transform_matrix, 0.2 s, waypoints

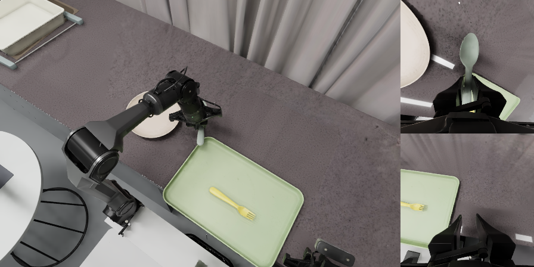R 165 -233 91, 62 10 -77, 16 -99 0, 29. L 321 210 82, 17 -17 -97, 51 -83 23, 16. Camera -14 -10 802, 38 26 -89, 55 -83 0
right matrix: 0.764 0.164 0.623 0.165 0.127 -0.986 0.104 -0.233 0.632 0.000 -0.775 0.091; gripper: 0.029
left matrix: 0.845 0.507 0.168 0.321 0.532 -0.831 -0.165 0.210 0.056 0.229 -0.972 0.082; gripper: 0.016

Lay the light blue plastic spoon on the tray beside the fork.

right matrix: 0.765 0.164 0.623 0.164 0.127 -0.986 0.104 -0.233 0.632 -0.001 -0.775 0.091; gripper: 0.030
left matrix: 0.770 0.620 0.150 0.320 0.637 -0.742 -0.208 0.177 -0.018 0.257 -0.966 0.080; gripper: 0.000
